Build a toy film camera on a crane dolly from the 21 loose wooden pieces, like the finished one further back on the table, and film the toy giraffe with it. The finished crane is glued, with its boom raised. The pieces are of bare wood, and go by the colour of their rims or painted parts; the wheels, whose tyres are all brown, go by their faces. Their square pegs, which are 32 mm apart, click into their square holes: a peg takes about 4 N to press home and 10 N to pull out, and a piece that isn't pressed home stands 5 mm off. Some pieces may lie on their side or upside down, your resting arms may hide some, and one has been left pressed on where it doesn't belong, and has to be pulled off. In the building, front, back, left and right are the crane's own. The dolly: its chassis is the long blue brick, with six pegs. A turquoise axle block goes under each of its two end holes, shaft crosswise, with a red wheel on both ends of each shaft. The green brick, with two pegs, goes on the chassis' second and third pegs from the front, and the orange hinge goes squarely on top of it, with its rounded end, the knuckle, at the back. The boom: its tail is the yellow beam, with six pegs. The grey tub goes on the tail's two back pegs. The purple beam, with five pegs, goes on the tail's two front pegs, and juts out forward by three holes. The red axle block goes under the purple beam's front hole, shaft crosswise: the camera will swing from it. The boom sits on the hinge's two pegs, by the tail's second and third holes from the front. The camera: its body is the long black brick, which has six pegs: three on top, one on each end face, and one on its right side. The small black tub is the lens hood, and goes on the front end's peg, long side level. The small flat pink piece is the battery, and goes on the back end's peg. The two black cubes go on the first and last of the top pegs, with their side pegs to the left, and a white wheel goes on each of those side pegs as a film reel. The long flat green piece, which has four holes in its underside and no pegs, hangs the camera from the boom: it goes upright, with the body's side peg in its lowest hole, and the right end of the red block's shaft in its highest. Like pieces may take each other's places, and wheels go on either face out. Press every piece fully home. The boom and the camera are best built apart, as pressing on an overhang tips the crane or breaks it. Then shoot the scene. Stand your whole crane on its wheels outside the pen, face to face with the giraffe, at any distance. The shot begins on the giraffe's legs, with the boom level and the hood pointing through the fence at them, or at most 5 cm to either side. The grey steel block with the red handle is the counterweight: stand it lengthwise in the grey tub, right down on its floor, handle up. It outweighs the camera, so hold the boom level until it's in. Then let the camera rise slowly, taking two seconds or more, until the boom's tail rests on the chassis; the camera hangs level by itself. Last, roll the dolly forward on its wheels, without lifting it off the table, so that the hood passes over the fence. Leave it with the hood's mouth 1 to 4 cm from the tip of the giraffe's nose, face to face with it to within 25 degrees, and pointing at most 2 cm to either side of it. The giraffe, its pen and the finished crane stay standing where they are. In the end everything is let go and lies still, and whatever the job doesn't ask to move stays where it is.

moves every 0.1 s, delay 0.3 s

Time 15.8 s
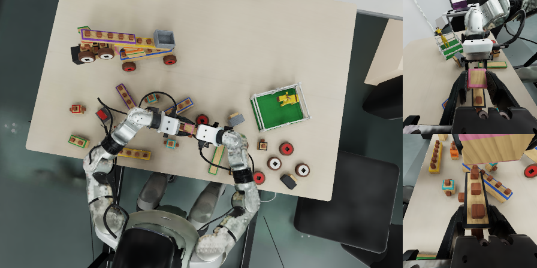C586 R493719269423560522523493597031e535687213 L494696268589542484477514404031e422683241

hold
R497496497499500507490 L493495499495499494490
R493492494498499514490 L485490499491498488490
R490487491497499520490 L479485499488498484490
R488485491497499521490 L478482499488498483490
R488484490498499522490 L478481500487498483490
R488484490498499522490 L478482500487497483490
R489484490498498522490 L478482500487497482490
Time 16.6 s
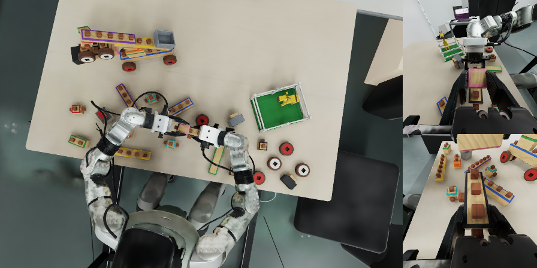C586 R491716267414546521524501597031e535689211 L488693268595527482480505402031e419686238

R489483491498498521490 L477482500487497482490
R489484491498499521490 L477482500488497483490
R490485491497499521490 L478483500488497484490
R492489493499499515490 L485488499492498489490
R493489493499499513490 L487490498493499490490
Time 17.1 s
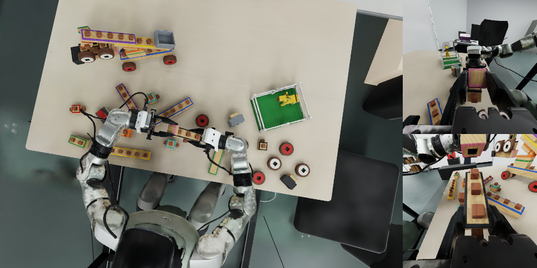C586 R486710264404519519522513597031e533694209 L479686267599499483483489402031e414689233

R494492493499499512490 L488492498493499491490
R492491492499498513490 L487493498493499491490
R493492494500498510490 L490494498494499493490
R495493495499499509490 L495498497495500494490
R495493494499499510490 L498501496495500494490
